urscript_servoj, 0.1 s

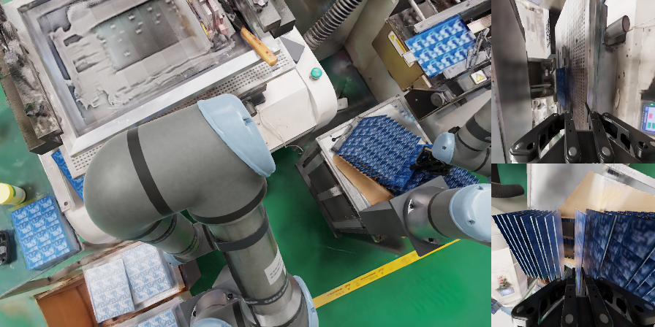R joints -136 -150 -149 9 113 9, 114 -463 -232, 7 49 -87, -84 -43 -31, 14. L joints -93 -134 -149 75 95 87, 482 173 50, 88 5 -47, -47 -2 -88, 27. Camera 183 153 858, 17 -8 -98, -42 -91 0
servoj([-2.3770, -2.6125, -2.6018, 0.1636, 1.9719, 0.1515]) # right
rq_move(214) # right
servoj([-1.6172, -2.3332, -2.6071, 1.3156, 1.6573, 1.5270]) # left
rq_move(177) # left

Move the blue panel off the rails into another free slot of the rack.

servoj([-2.4104, -2.5136, -2.6287, 0.0787, 1.9605, 0.1187]) # right
rq_move(216) # right
